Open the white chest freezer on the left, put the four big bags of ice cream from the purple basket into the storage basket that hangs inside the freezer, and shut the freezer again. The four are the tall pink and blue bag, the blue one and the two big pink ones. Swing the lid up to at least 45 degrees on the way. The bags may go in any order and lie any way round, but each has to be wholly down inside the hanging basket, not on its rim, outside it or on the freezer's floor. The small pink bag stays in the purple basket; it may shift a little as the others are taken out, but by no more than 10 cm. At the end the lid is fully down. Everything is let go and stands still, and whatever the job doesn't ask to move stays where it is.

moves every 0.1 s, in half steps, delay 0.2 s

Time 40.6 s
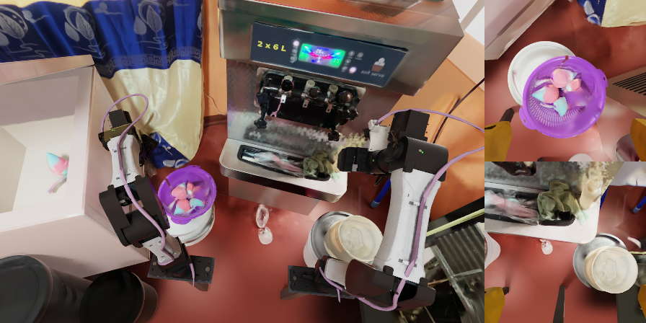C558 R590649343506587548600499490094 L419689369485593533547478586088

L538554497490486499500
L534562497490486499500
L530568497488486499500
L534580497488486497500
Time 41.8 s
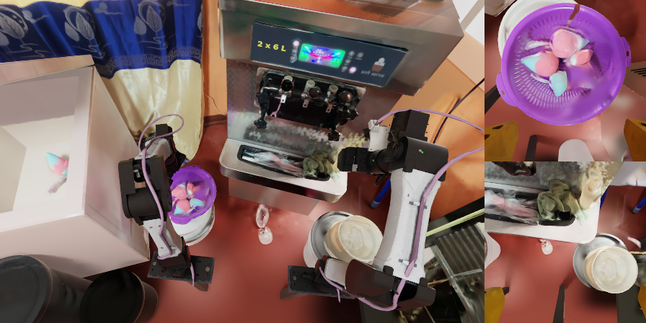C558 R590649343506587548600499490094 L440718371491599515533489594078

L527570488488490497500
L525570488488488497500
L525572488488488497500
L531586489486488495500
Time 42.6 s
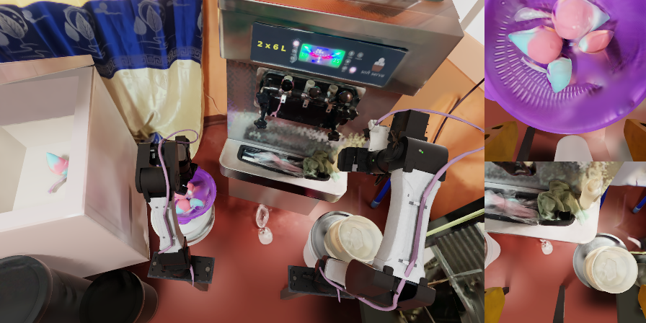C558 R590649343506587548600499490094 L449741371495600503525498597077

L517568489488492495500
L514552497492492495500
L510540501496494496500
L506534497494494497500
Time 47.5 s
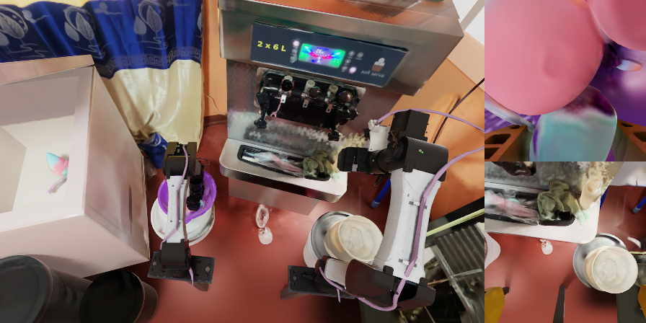C558 R590649343506587548600499490094 L452787367488598483508518598051

L500502500500500500460
L500502500500500500460
L502480502
L502460504
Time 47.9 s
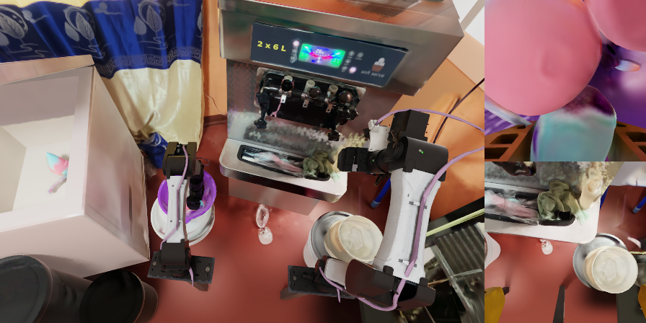C558 R590649343506587548600499490094 L452787367488598483508518598047

L503430506
L507400509
L503358512504500500490
L499332516
L483324507508496503490
L470326495508494505490
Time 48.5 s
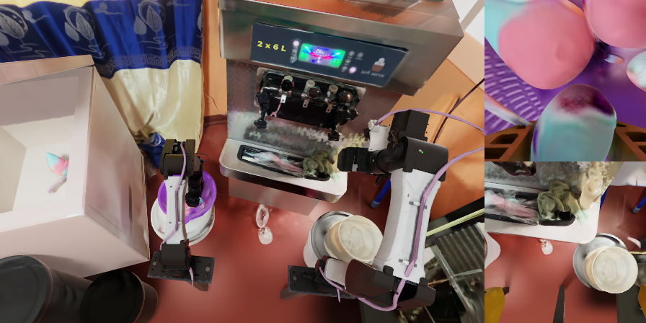C558 R590649343506587548600499490094 L452776368488598483508518598047

L454334480507494507490
L446340471505494507490
L446342471507494507490
L448342473509494507490
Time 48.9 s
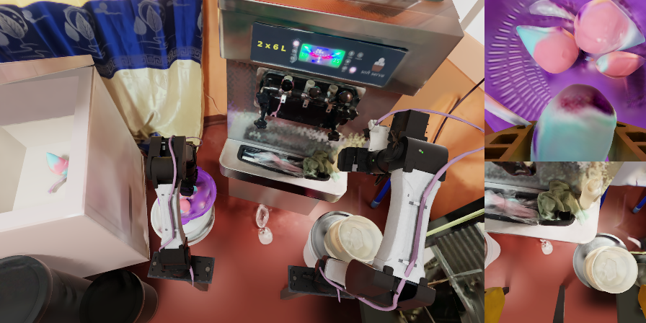C558 R590649343506587548600499490094 L447751371486599491505510599047

L448342471509496507490
L449342469509496507490
L450340471509496507490
L450336479511496507490
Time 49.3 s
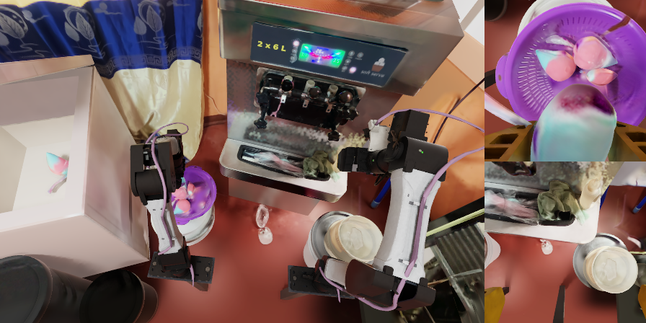C558 R590649343506587548600499490094 L438729369483599497499503600047

L451338484513498507490
L454342480511498507490
L474388478507500507490
L492430479
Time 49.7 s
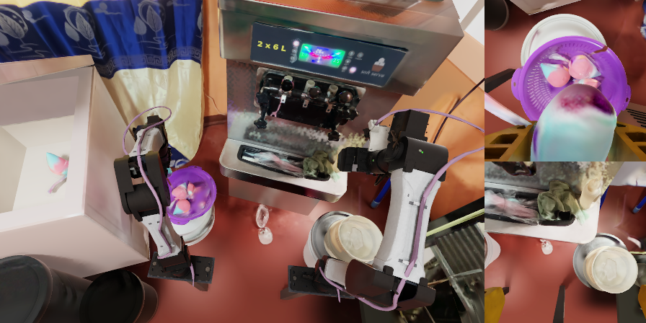C558 R590649343506587548600499490094 L429710369481598502496497600047

L506464480
L505474486
L505474494
L504474496506502503490
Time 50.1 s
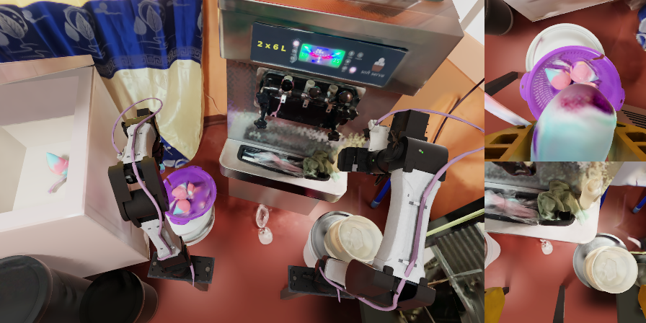C558 R590649343506587548600499490094 L425699366479598502495497600047

L504474498506502503490
L502478498
L500488500
L500496502
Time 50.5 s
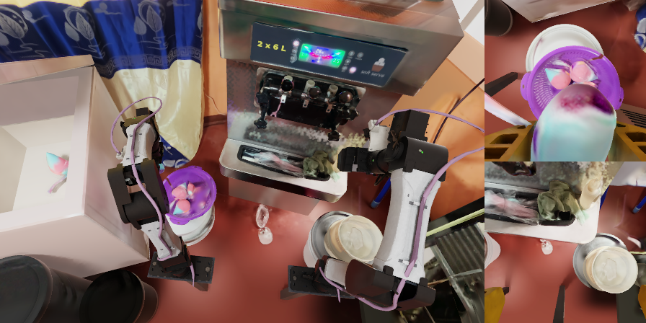C558 R590649343506587548600499490094 L426697365479598503495496600047

hold
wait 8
L480464498504498500490
L462426495508496503490
L433400490514494505490
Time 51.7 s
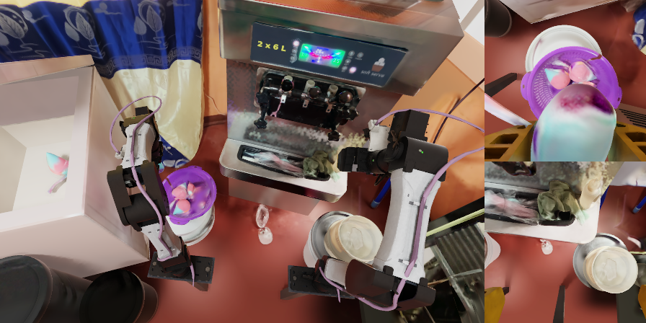C558 R590649343506587548600499490094 L426695365478597504496495600047

L410394476514490505490
L409420464512492503490
L419444465508496503490
L428464469506500501490
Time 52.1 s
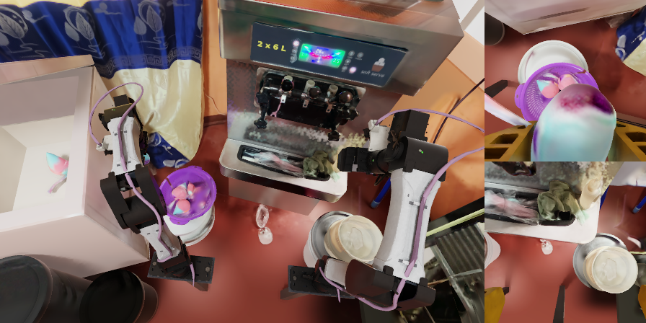C558 R590649343506587548600499490094 L414680366474596511491486599047

L453478484506504499490
L447486491508504499490
L439498490508504497490
L421498491512502499490
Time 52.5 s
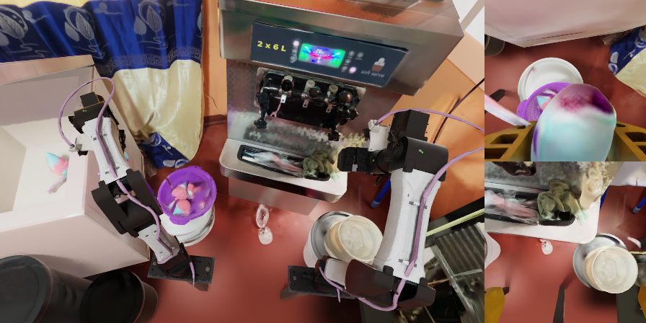C558 R590649343506587548600499490094 L401673361470595513488483598046

L432502498510500499490
L431508506510502501490
L427510507512504501490
L411508506514502501490
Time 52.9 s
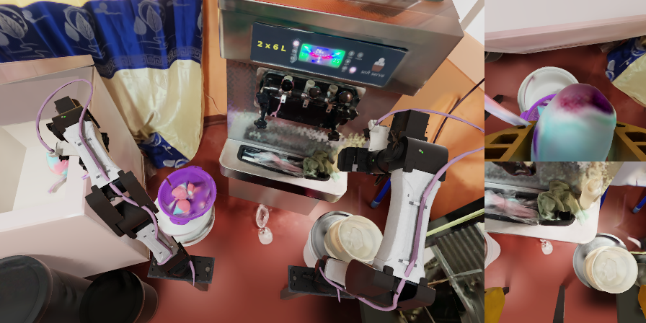C558 R590649343506587548600499490094 L391672356469594515486480597046

L423508505514500501490
L421506505514502501490
L423506507514504501490
L409504506516502503490
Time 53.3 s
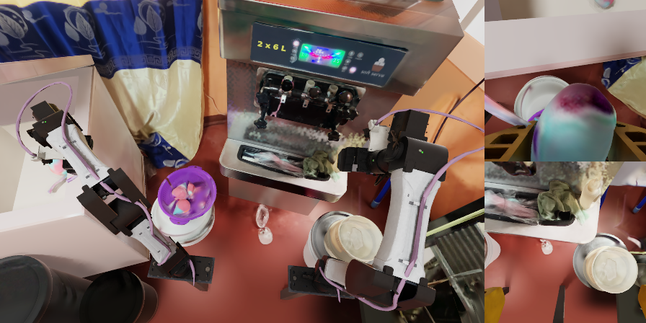C558 R590649343506587548600499490094 L380672354468593517484477596046

L423508505514502503490
L423512503514502503490
L421510507514502501490
L405508508516502503490
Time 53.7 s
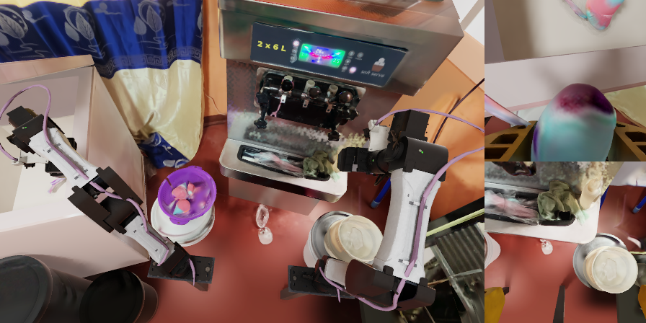C558 R590649343506587548600499490094 L368672352467592520483473595046

L419512503514502503490
L427528504512502499490
L427538507512502499490
L413542512512502499490
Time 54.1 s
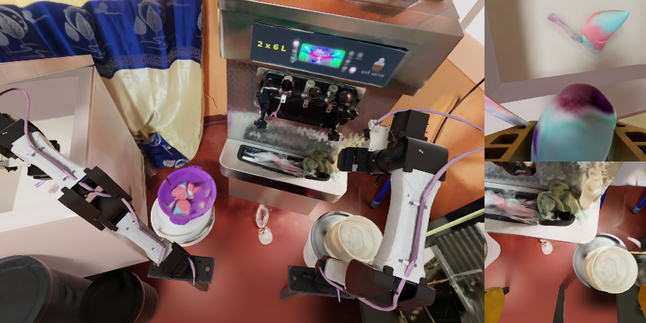C558 R590649343506587548600499490094 L356672350465591523482469593046

L429540508510502499490
L437554510508502497490
L449566513507502495490
L442576521509502495490
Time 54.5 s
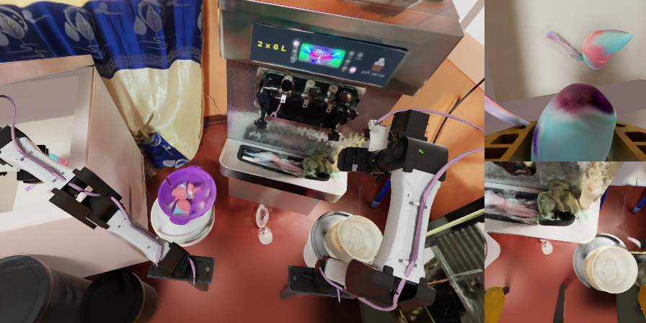C558 R590649343506587548600499490094 L346677349465590524481468593046

L450566518509502495490
L458574518507502495490
L464576521505502494490
L464584525505502494490
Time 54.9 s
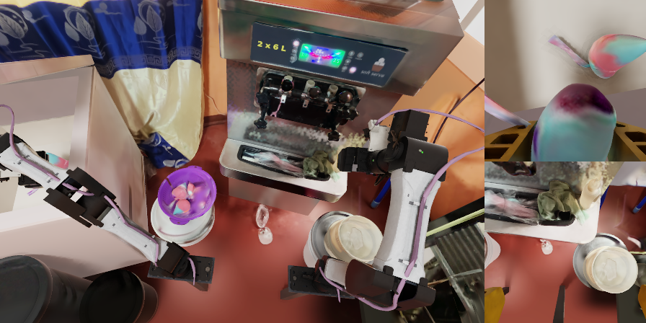C558 R590649343506587548600499490094 L340688350469592524479469593046

L468574523504502496490
L472582524505502494490
L474582526505502494490
L471592528505500492490
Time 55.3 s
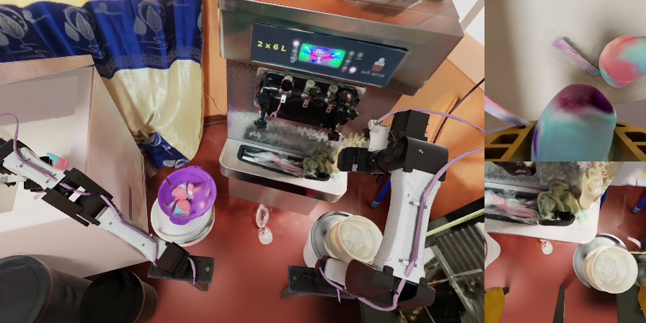C558 R590649343506587548600499490094 L337697352472593522478471593046

L476580524505500494490
L478576522503500494490
L480564520505500494490
L480560522504500496490
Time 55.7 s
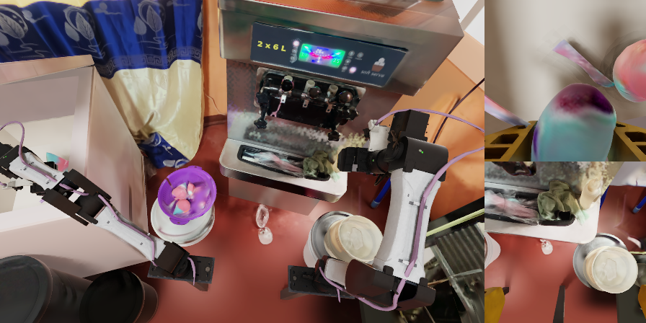C558 R590649343506587548600499490094 L335709353476595520477474594046

L490554517505500492490
L497552514505500492490
L497548514505500494490
L499546514506500497490
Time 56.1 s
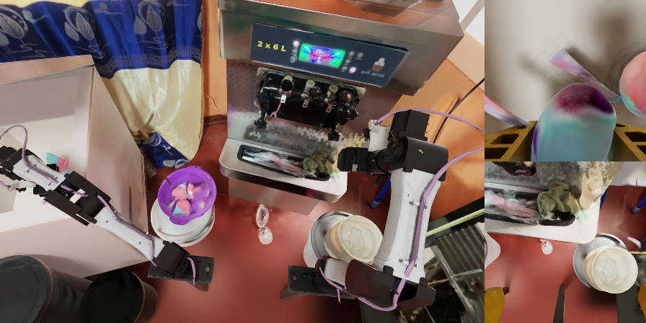C558 R590649343506587548600499490094 L332715355477595520477475594046

L497544514506500497490
L499548514507500495490
L497546514505500494490
L497550514505500494490
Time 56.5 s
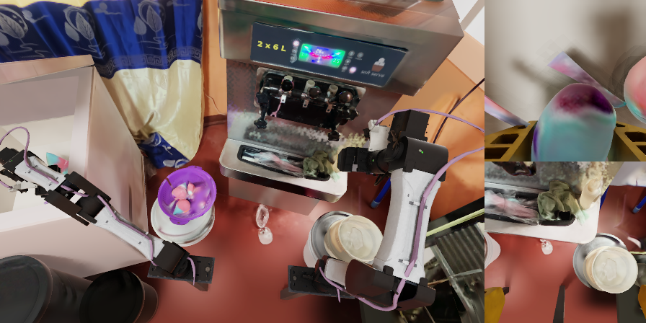C558 R590649343506587548600499490094 L331717355477595520477475594046

L497552516505500494490
L499544514506500497490
L497532514506498499490
L495528514508498499490
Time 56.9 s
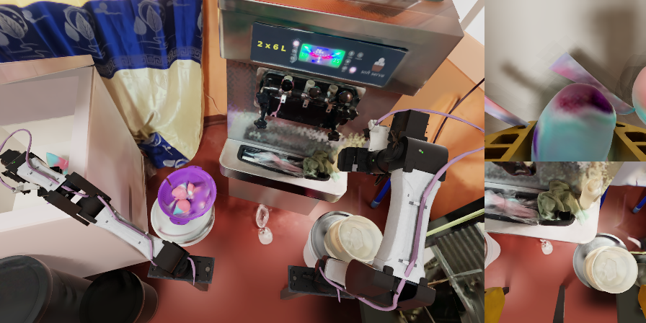C558 R590649343506587548600499490094 L331721355478596519477476594046

L499526512506500497525
L501526510506500497525
L501526510506500497522
L501526510506498497500
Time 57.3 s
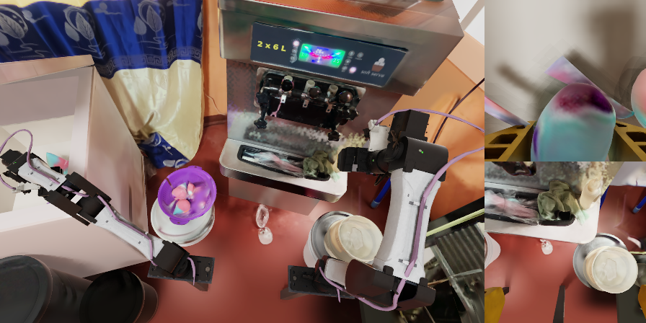C558 R590649343506587548600499490094 L331722356477595520477475594058

L503526506505498494500
L506522505
L504520500
L504514498
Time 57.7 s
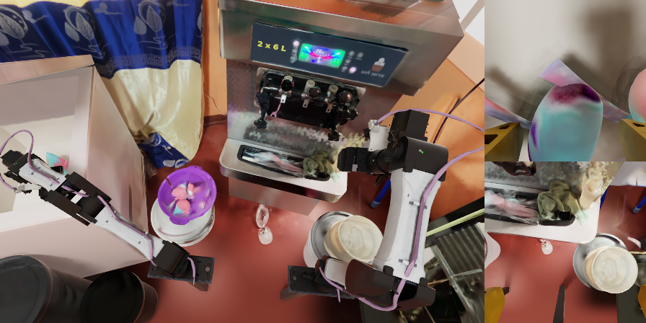C558 R590649343506587548600499490094 L330723357477595522477473593069

L502508498
hold
hold
hold
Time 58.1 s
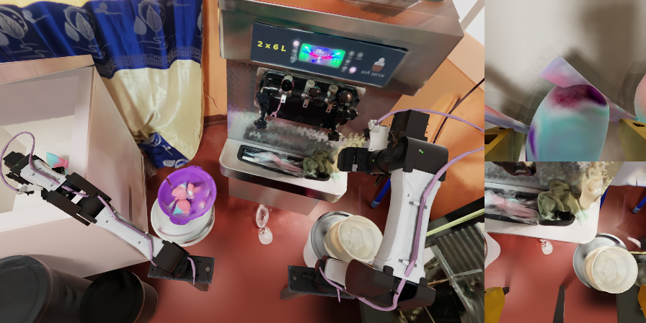C558 R590649343506587548600499490094 L331725357478595522476473593069

L507474491
L513446485
L522408480500500504500
L524366476503502508500
L522316478508502519500
L507332487510502523500
L512330481512502525500
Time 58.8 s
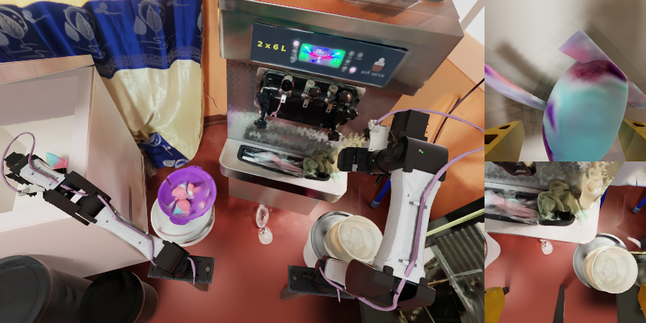C558 R590649343506587548600499490094 L335724355483596520475476594069

L528344478510504523500
L545344474506508521500
L570340484504518524500
L555370493504516522500
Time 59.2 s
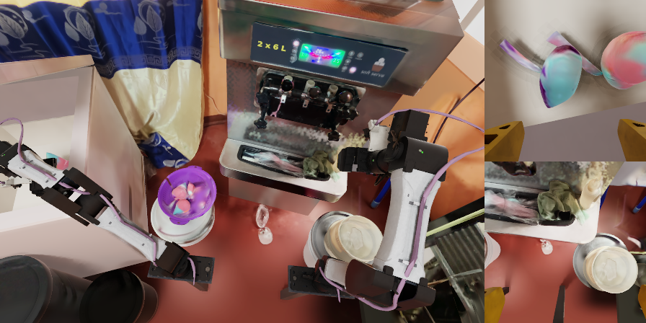C558 R590649343506587548600499490094 L338701353474593525478469593069

L577384497500522522500
L581418509494526518500
L595440513491530513500
L591444512489530515500
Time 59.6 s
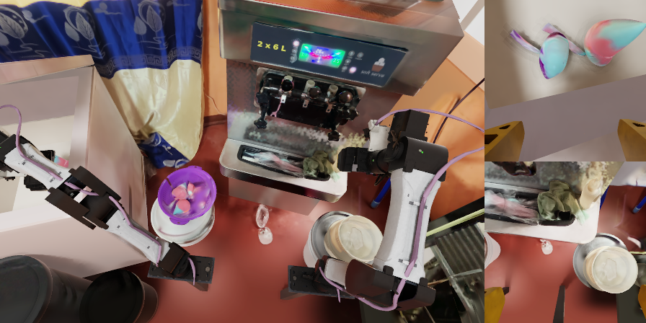C558 R590649343506587548600499490094 L348685352469591528486467593069

L564448502493522515500
L562452500490522517500
L568458500491522515500
L582462501489526515500
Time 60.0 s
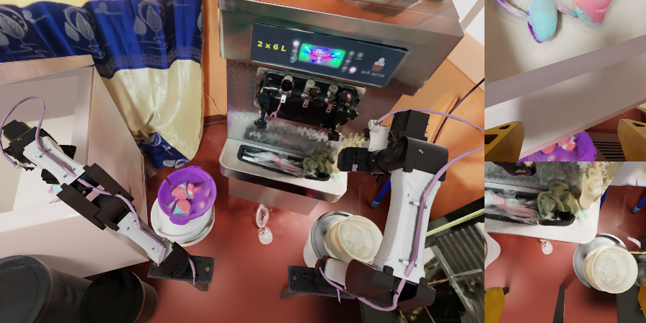C558 R590649343506587548600499490094 L361683355473592528499471596069

L564458504493522515500
L566456506493522515500
L568460502491522515500
L582468499487524515500
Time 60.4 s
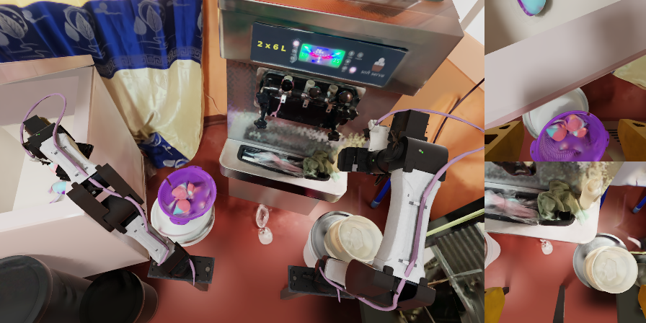C558 R590649343506587548600499490094 L374682358475593526512476596069

L567466496491520513500
L567468496491522513500
L569472496489522513500
L581478495487526511500
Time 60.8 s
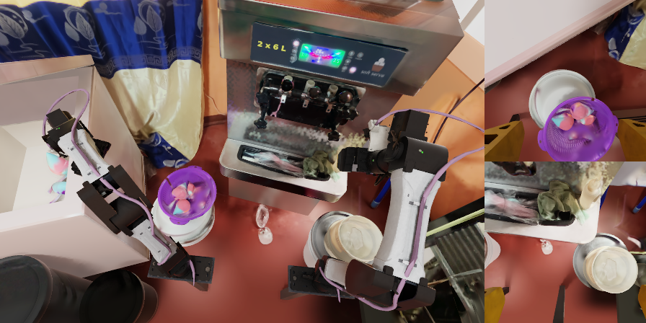C558 R590649343506587548600499490094 L385682360476594524523482596069

L567476496489522511500
L567482494489522511500
L565492490489522511500
L575500491487526511500
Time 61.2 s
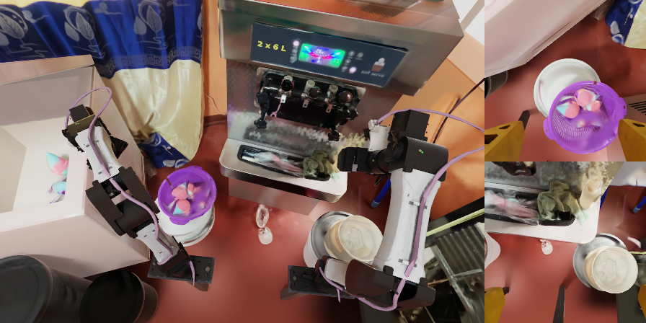C558 R590649343506587548600499490094 L398683363477595521536488592069

L559492491491522511500
L553498495491522511500
L551506495491524513500
L559518495489528513500
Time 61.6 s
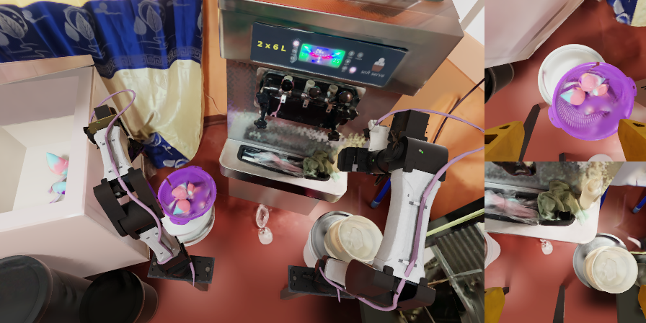C558 R590649343506587548600499490094 L408686364479596517546494588069

L544506498495522512500
L538510501497522512507
L534518503497522514507
L540534502495526514500
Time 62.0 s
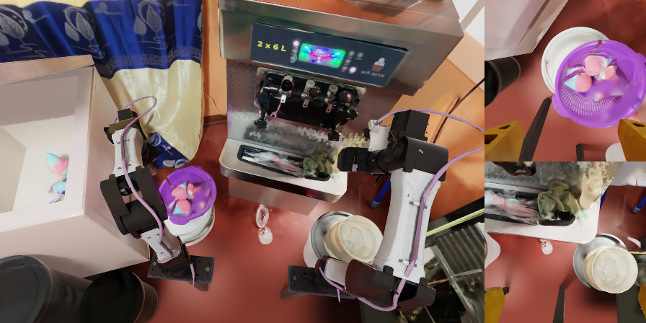C558 R590649343506587548600499490094 L420694364481598511558502581071

L534522503497522512500
L528526506497522512500
L523536508497522512500
L530556505493526511500
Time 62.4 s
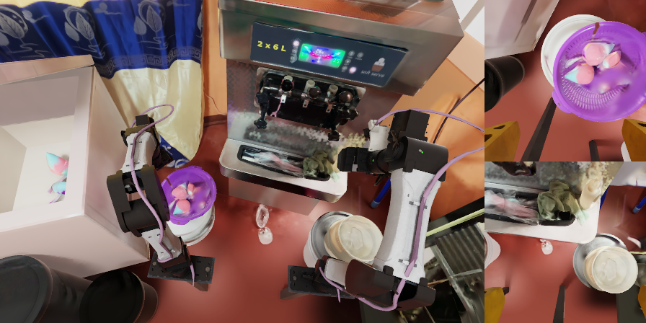C558 R590649343506587548600499490094 L427701364481598509567507574076

L524548504491522509500
L523548508493522509506
L523548512493524509506
L529560509491526509500
